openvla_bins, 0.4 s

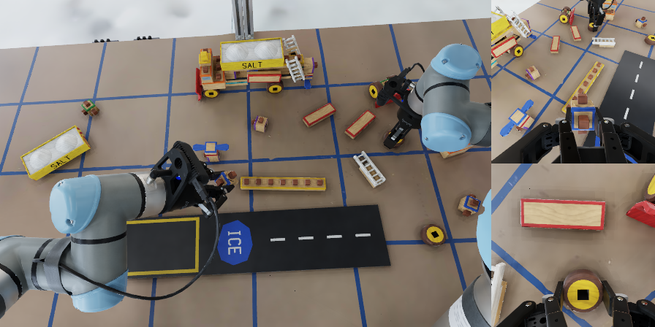R 410 -70 870, 6 39 92, 69 -68 25, 52. L -47 40 677, 62 -5 78, 52 77 -36, 32. Camera 807, -6 -39 -92

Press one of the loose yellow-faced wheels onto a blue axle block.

127 124 115 128 128 128 33 128 128 128 128 128 128 0
